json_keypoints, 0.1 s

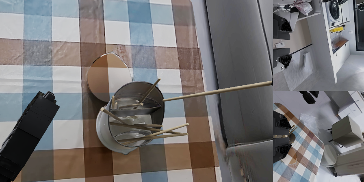R 404 -119 380, 38 75 -54, 67 -62 -40, 5. L 384 196 341, 80 -53 28, -33 0 94, 19. Camera 297 206 709, 25 -31 -92, -8 -95 30
{"right": {"points": [358.4, -209.7, 444.5, 395.4, -111.5, 384.9, 412.4, -127.2, 374.8]}, "left": {"points": [288.2, 259.8, 307.8, 377.8, 196.1, 359.7, 390.6, 196.0, 322.9]}}

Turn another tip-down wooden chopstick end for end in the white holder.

{"right": {"points": [363.9, -206.4, 423.2, 402.0, -102.2, 376.5, 414.8, -113.4, 366.1]}, "left": {"points": [288.3, 256.6, 307.9, 378.0, 193.0, 359.8, 390.7, 192.9, 323.1]}}
